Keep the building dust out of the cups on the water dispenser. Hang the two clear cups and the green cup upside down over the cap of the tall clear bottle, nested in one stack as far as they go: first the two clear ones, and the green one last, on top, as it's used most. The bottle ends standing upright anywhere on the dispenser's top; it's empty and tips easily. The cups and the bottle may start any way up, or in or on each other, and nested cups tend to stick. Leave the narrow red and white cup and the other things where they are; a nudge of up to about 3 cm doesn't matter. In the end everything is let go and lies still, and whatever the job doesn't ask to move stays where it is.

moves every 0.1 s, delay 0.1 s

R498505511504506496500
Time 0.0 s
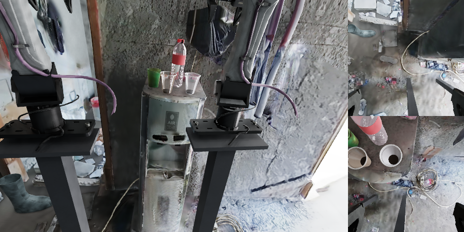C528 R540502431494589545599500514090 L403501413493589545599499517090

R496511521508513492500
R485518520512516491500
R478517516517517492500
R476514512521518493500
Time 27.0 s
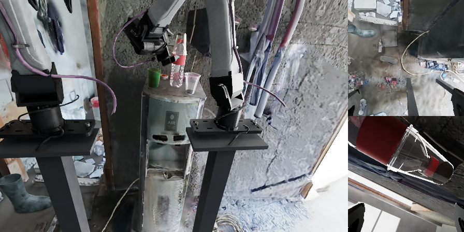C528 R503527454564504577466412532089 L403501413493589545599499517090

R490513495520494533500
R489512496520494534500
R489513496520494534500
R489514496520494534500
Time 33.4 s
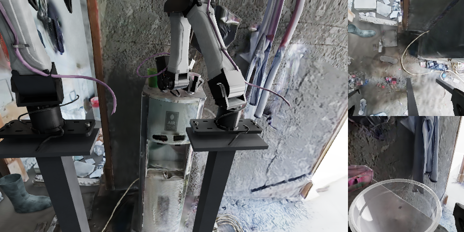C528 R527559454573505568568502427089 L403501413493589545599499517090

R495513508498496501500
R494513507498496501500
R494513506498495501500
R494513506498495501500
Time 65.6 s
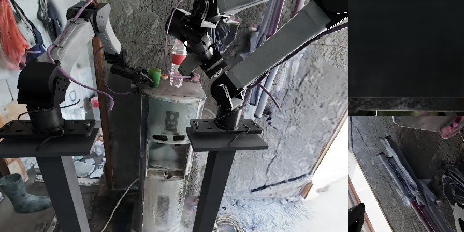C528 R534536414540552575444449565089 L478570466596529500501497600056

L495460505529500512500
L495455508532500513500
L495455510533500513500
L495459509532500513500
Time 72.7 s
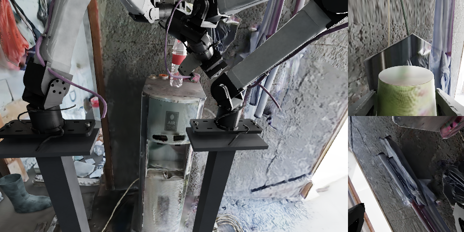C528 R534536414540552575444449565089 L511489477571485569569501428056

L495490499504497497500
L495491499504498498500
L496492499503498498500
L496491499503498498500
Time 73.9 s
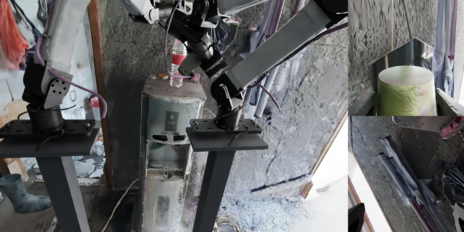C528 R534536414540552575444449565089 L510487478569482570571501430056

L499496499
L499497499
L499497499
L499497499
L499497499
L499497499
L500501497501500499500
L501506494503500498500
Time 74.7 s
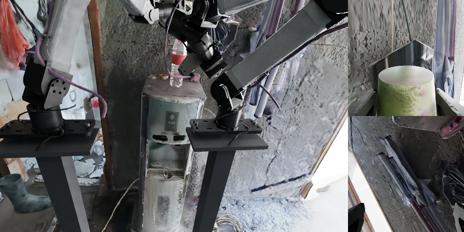C528 R534536414540552575444449565089 L510487477569481570571502430056

L501512494503501499500
L501515495
L501516497
L501520499
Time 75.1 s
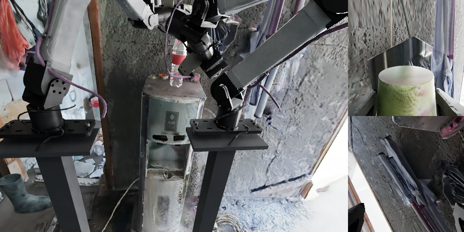C528 R534536414540552575444449565089 L510491476569479569571502430056

L502525500500500500500
L502528501
L502528502
L502524502
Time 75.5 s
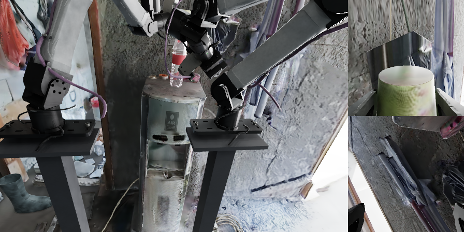C528 R534536414540552575444449565089 L509496475569478569571502430056

L501518502
L501516502
L501515502499500501500
L501517502
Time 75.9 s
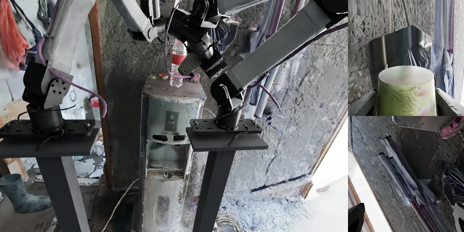C528 R534536414540552575444449565089 L509500475569478569571502430056

L501520503
L501521503497500501500
L501519503497500501500
L501517503
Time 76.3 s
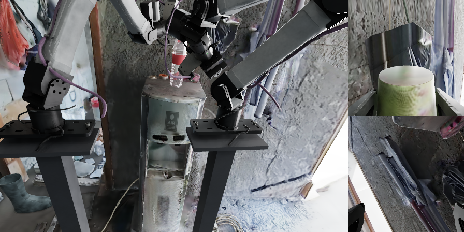C528 R534536414540552575444449565089 L509502475569478569571502430056

L501514503
L501513503
L501514503
L501513503
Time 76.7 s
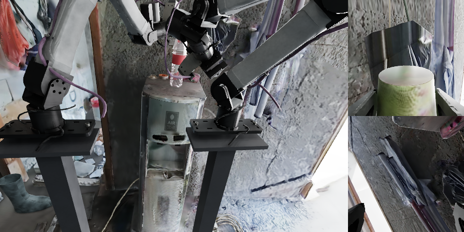C528 R534536414540552575444449565089 L509503475569478569571502430056

L501513503
L501513503497500501500
L501513503497500501500
L501513503
L501513503
L501513503
L501512503
L501509502
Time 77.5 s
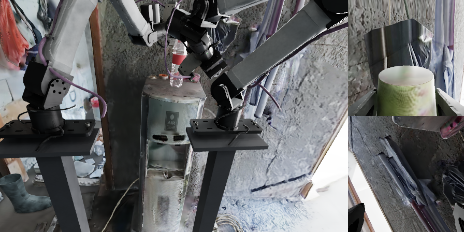C528 R534536414540552575444449565089 L509504475569479569571502430056

L500504501
L500502501
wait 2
L500501497499505500500
L500500494499510500500
L500500491499514500500
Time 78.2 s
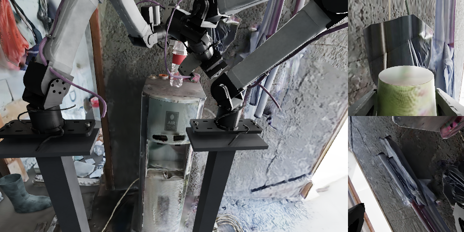C528 R534536414540552575444449565089 L510506475570480569570502429056

L500499492500512500500
L500499494500509500500
L502499494500506499500
L503498495500505499500
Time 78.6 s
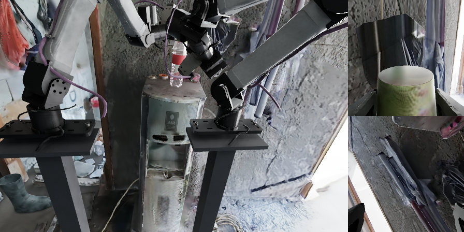C528 R534536414540552575444449565089 L509506474575481563564501423056

L502498496500503499500
L501499497
L501499498
L501499498
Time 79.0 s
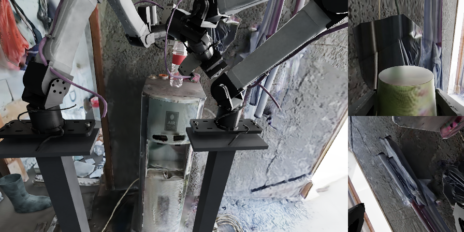C528 R534536414540552575444449565089 L509506473576480562563500422056

L501499498
L501499498
L501498498
L501499498
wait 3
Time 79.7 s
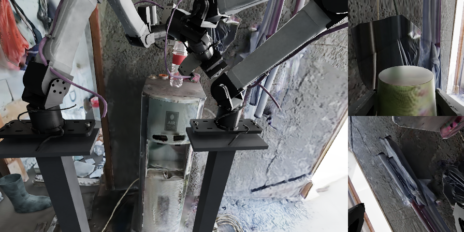C528 R534536414540552575444449565089 L510506473577480561562500422056

hold
L500500500500501500534
L499500500500501500534
L499500500500500501519
hold
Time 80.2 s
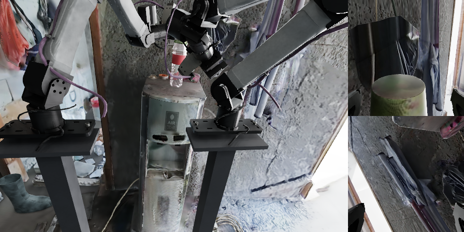C528 R534536414540552575444449565089 L510506472578480560561501421089

L499501501
L499501502
L499501501
L498501502
L499501501
L499501501
L499501501
L499501501
L499501502
L499501501
hold
L499501501
hold
L499501501
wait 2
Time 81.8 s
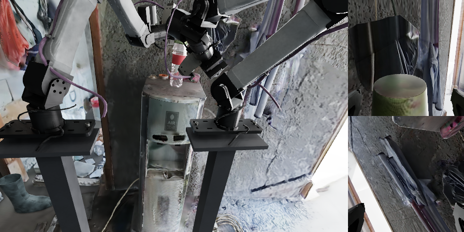C528 R534536414540552575444449565089 L510506472578480560561500421089

hold
hold
L500498500
L500498500
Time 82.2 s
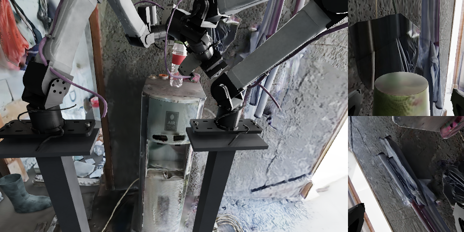C528 R534536414540552575444449565089 L510506473578481560561500421089

L489498491502499499500
L478498482503498498500
L469500475502496499500
L466487474504495498500
L476474479507497497500
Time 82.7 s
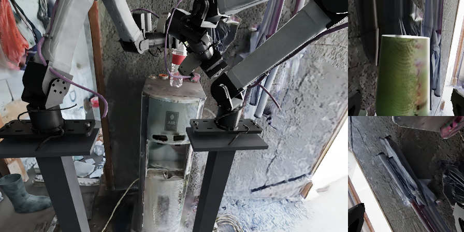C528 R534536414540552575444449565089 L503516468576488563564497423089

L480471481508497497500
L482477483506497497500
L482484484504497498500
L484484487504497498500
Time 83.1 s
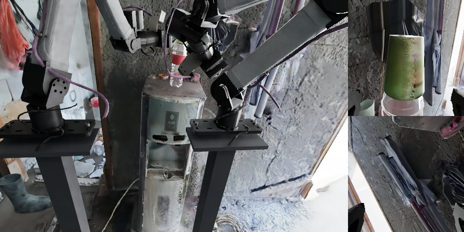C528 R534536414540552575444449565089 L496515462575488565566497425089

L486482490505497498500
L488482490505497498500
L490482492505497498500
L492481494505498498500
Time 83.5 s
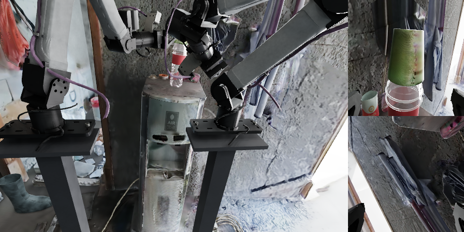C528 R534536414540552575444449565089 L492516459573490567567497426089

L492481495505498498500
L491482494505498498500
L491484493504498498500
L493483493505498498500
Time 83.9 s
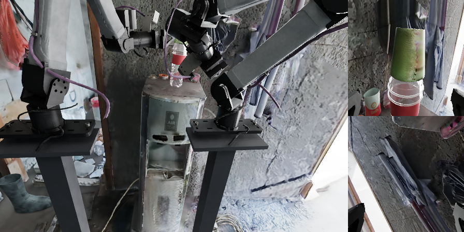C528 R534536414540552575444449565089 L490516458573491568568496427089

L496482495505498498500
L497481497505499498500
L497481498506499498500
L498482498505499498500
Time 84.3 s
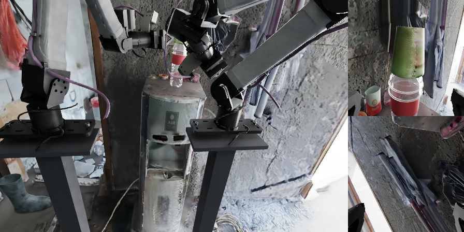C528 R534536414540552575444449565089 L489517457572491569568496427089

L498482498505499498500
L498482498505499498500
L498482498505499498500
L498482498505499498500
L498484498505499498500
L499489499503499498500
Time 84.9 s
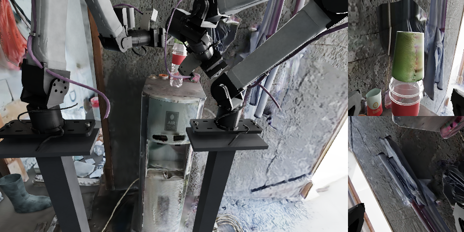C528 R534536414540552575444449565089 L489514457572489569569497427089

L500496500
hold
hold
hold
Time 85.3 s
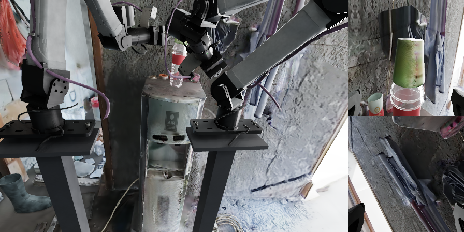C528 R534536414540552575444449565089 L489512457571487569569498428089

hold
hold
hold
hold
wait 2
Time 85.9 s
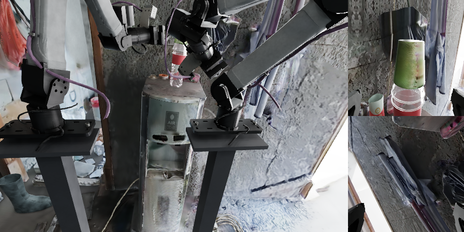C528 R534536414540552575444449565089 L488512457571486569570499428089

hold
hold
hold
hold
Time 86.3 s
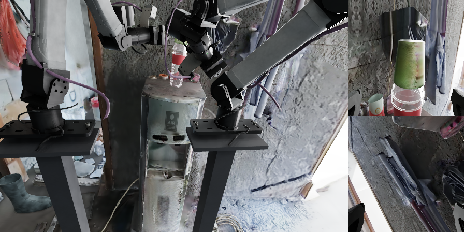C528 R534536414540552575444449565089 L488512457571486569570498428089

done
